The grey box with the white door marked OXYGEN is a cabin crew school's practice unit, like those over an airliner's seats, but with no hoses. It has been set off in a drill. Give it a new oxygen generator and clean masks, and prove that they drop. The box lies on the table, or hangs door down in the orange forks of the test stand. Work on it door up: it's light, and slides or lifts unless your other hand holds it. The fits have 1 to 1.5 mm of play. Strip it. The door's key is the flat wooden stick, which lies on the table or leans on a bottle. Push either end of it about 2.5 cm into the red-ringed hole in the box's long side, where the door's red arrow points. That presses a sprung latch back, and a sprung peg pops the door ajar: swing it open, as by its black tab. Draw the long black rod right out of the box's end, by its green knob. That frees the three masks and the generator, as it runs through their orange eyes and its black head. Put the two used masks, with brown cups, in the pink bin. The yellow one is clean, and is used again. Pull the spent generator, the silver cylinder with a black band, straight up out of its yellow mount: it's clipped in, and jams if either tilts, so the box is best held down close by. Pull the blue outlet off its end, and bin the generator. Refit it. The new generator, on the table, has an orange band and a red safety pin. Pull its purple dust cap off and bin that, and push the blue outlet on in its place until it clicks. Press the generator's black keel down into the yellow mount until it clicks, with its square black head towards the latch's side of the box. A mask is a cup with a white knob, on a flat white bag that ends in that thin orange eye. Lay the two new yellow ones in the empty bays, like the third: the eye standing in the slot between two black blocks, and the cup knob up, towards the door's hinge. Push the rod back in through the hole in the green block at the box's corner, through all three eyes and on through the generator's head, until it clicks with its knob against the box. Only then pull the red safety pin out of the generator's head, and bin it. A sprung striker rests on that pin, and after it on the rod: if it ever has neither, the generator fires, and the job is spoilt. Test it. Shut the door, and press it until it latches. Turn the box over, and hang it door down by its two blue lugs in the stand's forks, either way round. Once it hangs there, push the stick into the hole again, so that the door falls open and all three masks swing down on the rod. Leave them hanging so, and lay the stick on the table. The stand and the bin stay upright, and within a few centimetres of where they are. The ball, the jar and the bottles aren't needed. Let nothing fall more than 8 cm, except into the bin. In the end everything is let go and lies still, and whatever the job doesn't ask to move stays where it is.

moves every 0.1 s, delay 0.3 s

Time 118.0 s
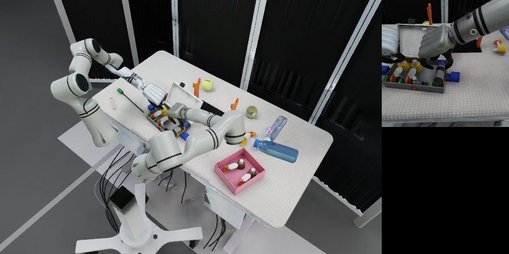C552 R494777471497598479430513570039e546692394 L465775499494599488579497439000e400682496

L499507500
L499504499
L499502499
hold
hold
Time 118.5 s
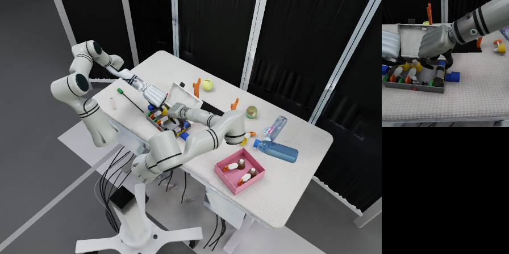C552 R494777471497598479430513570039e546692394 L465779499493599490579499438000e401684496

hold
R500507500 L499507500
R500512500 L500511499
R499513498 L500511498
R499507499 L500506499
R499506500 L500505500
R499507500 L500505500
R499508499 L500506499
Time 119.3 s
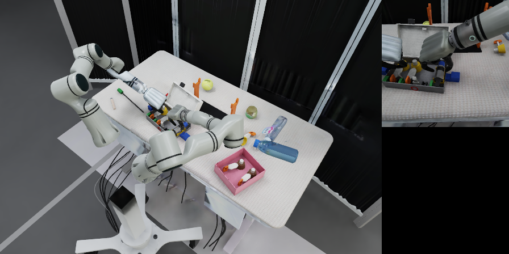C552 R494781471497598479430513570039e546697393 L465782499493599490579500438000e402688495

R500507500 L500506499
R500507500 L500506499
R499506499 L499505499
R499504499 L499503499
hold
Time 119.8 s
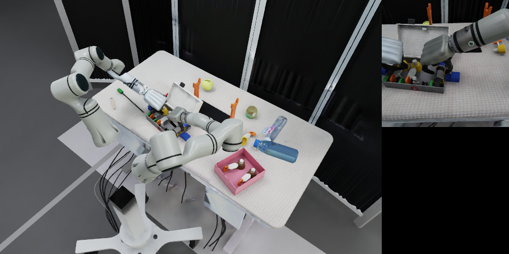C552 R494785471498598479430513570039e545701392 L465785499493599491579500438000e402690495

hold
hold
hold
R500500500500500500460
R500500500500500500460
R500500500500500500477
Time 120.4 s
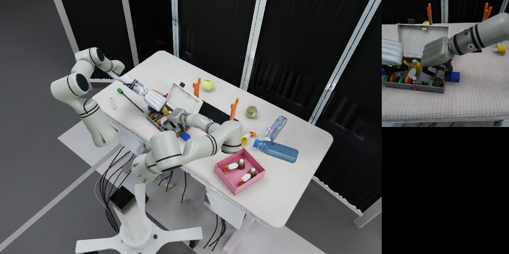C552 R494786471497598479430513570039e544703391 L465786499493599491579500438000e402692494

R500499500500500500477
R500499500500500500477
R500500500
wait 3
R499494500
R499488500
R500485501
R500485501
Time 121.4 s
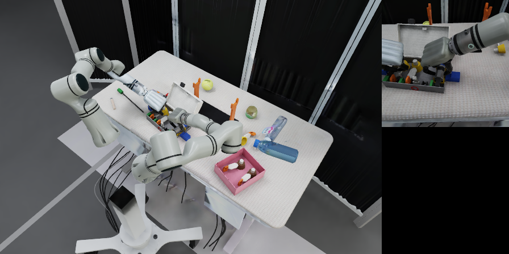C552 R494786471497598479430513570029e544703391 L465786499493599490579500438000e402692494

R499485502
R499485502
R500486500
R500486500
R500492500
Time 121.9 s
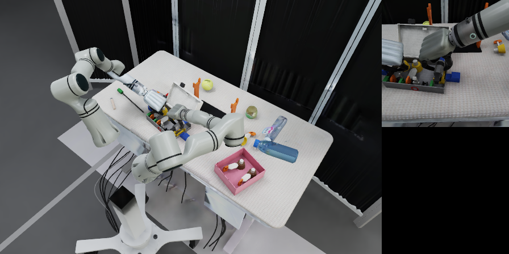C552 R494779471497598479430513570029e546694393 L465786499493599491578500438000e402692494

R499497500
hold
hold
hold
hold
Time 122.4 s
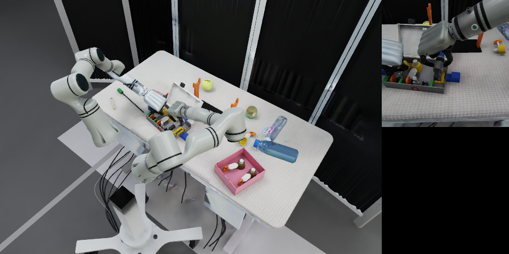C552 R494775471498598479430513570029e547688394 L465786499493599491578500438000e402691495

R503487498503498497490 L501484500500500500536
R506474497506496495490 L501469500500500500536
R510479497509494492490 L507462501501501498521
R513492495511493489490 L511464500501502497506
R513498493511492489490 L517467497500503496500
R513497495512492489490 L521468495500504495500
R509499496507496494490 L514480496500503496500
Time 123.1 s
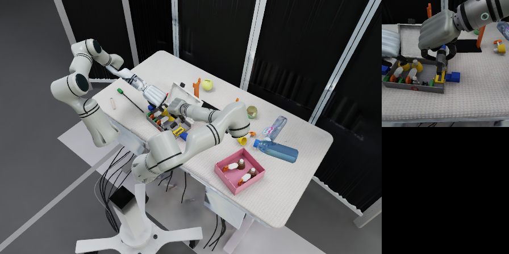C552 R496768470507599489426513567029e548681393 L466776498493599490578499437029e401682496

R508499495507496494490 L515481495500503496500
R511498495510493491490 L519477493500504496500
R508500495506496494490 L516481494500503496500
R509499496507496494490e503499494 L516482493500503495500
R510497495510493491490 L519478490500504495500
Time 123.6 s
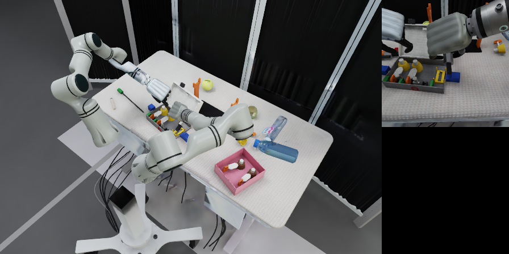C552 R501766468523597508421514559029e550679389 L474763496499599490574494433029e403675496

R508499495507495493490 L516482492500503496500
R508499495507496494490 L516482491499503495500
R510497495510493491490 L518479487499504494500
R508500495506495494490 L515483489499503495500
R508499496507495494490 L515484488500503495500
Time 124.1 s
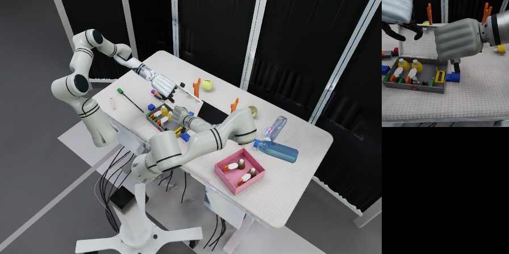C552 R505765465534591523418517554029e552680384 L482754492506599489570488429029e406671496

R511497495511494491490 L520481484500505494500
R509500495507496493490 L516484488499504495500
R509499495506496494490 L515486487499503495500
R511497496510493491490 L519485482499504494500
R509500496507495493490 L516487485499503495500
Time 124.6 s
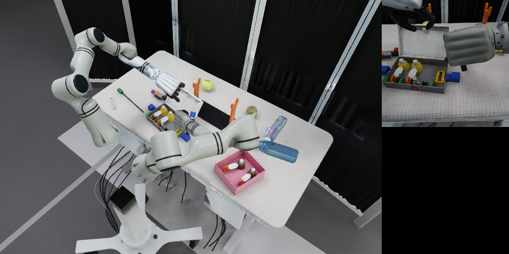C552 R509765463542581540415520548029e554682379 L490746485515598487564481425029e408669495

R508499495507495493490 L516491483499504494500
R510497495510493491490 L521491478498505492500
R509500495507496493490 L516493483498503494500
R508499495507495493490 L517495484499503494500
R509498494510493492490 L523496479498504492500
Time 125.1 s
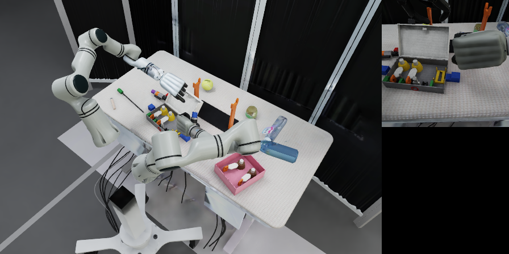C552 R513763461547569556413525543029e554683376 L498740478523596484557473422029e411670495

R508500495507495494490 L517497483498504494500
R505500495506496494490 L514501486499503495500
R506498496508495493490 L516503487499503494500
R508500495506495494490 L517503484498503495500
R504500497504497496490 L510501490499502497500
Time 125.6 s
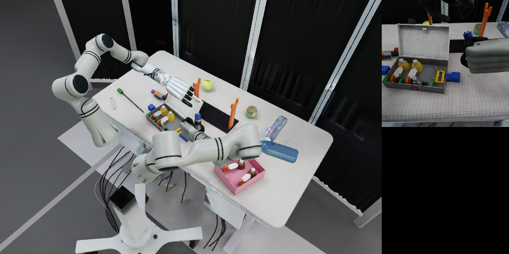C552 R518763459549555567413530539029e555685373 L506739469532593479549466420030e416676495

R503499498504498497490 L507503493
R503500497504498497490 L508506495500501498500
R504500497503498497490 L508506494
R503500497502498497490 L506504495
R503500498503498497490 L505503496500500498500
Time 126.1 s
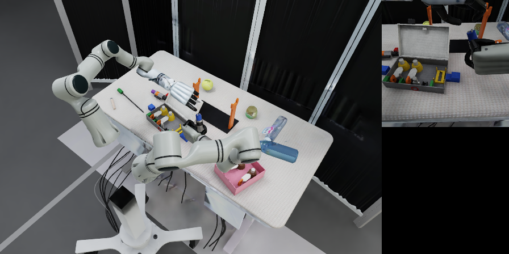C552 R520762457549543576413534536029e555687372 L512741465537590477544461419030e421683493

R503500498503498497490 L506504496
R503501498502498498490 L505504496500501499500
R502500498502498498490 L505504497
R501501498 L503502498
L501500498
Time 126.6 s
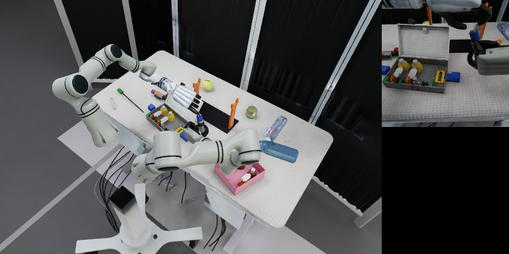C552 R522761457548536580414537535029e555688371 L515744462538589477543460419030e423687492

hold
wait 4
L503505499499501499500
L504509498
L504511497499502499500
L502506497
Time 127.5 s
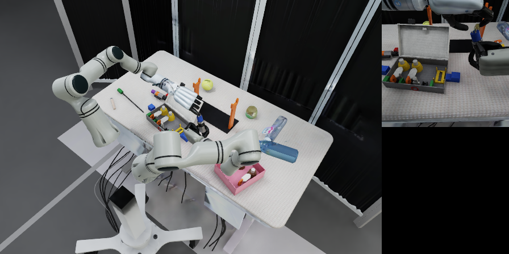C552 R522761456547535581414538534029e555689371 L516745462539589476542460419030e425689491

L502505498
L501506497
L502508498
L502508497
L502507497
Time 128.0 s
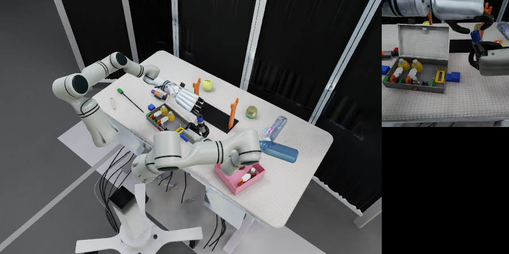C552 R522761456547535581414538534029e555689371 L518748461540588475540459418030e428694489

L501504498
L500502499
hold
hold
L499501500500500501467
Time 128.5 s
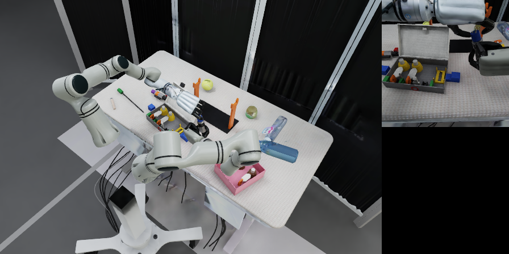C552 R522761456547535581414538534029e555689371 L519750460540588475540459418030e429697487

L499501500500500501467
L500500500500500500483
L500500500500500500483
L500500500500500500483
hold
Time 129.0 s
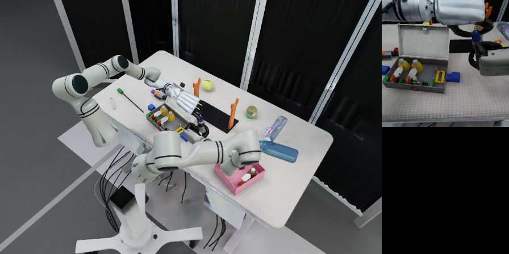C552 R522761456547535581414538534029e555689371 L519750460539588475540459418022e429697487

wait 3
L499496502
L498491503
L497488505
L497488505
L497488505
L497488505
L499493504
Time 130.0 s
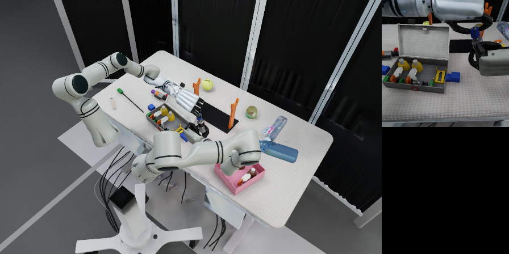C552 R522761456547535581414538534029e555689371 L518748461539589475540459418022e428694489

L500497502
L500499500
hold
hold
hold
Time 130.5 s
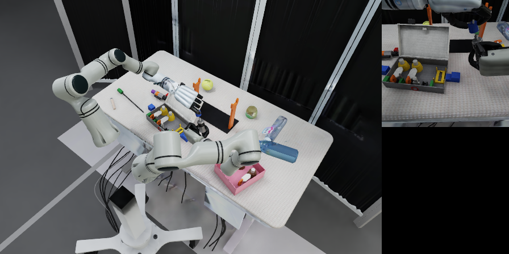C552 R522761456547535581414538534029e555689371 L517744463539589475540459418022e427690490

hold
R508510493498502502490 L502499503502498502490
R517520486496504505490 L503499506503496503490
R512517488496503504490 L503499506503497502490
R511503490494504506490 L504508504504496504490
R517495488491507510490 L507516502505494506490
R524493487490509511490 L509525501506493507490
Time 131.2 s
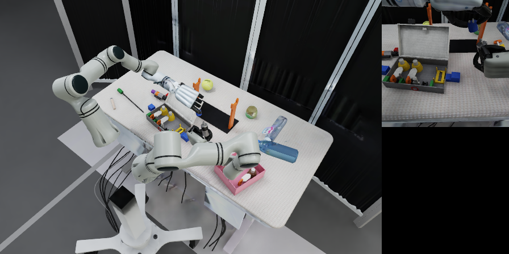C552 R526765454549539578414536536029e555691370 L517744464538590478543462418022e426688491

R522493486490509511490 L511531501507493508490
R521494486490509511490 L510533499507492508490
R520494485490509511490 L508533498507492508490
R520495484490508511490 L506531499506492508490
R519496483490508511490 L506530500506492508490
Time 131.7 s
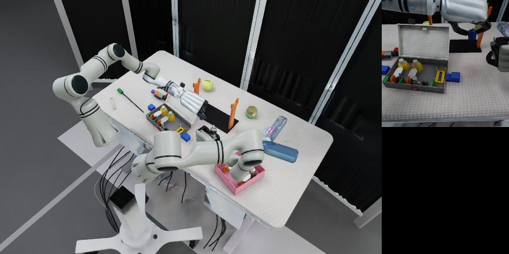C552 R536765446549561562414526543029e556683367 L522754465529595492556476421022e427685491

R519496483490509510490 L504531499505493508490
R518497482490509510490 L503531499505494507490
R516498481490508511490 L502533499504495505490
R516499481490508510490 L501535499503495504490
R514500481490508510490 L499530500501497503490
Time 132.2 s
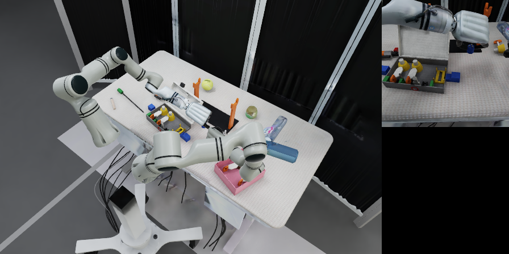C552 R546764438543580542417518553029e556674365 L525769466517598506568492427022e430688489

R513500480490509511490 L499523499
R513501479490508510490 L500520499
R512502479490508510490 L499520498
R510503478489508511490 L499512498
R510503478489508511490 L499504499
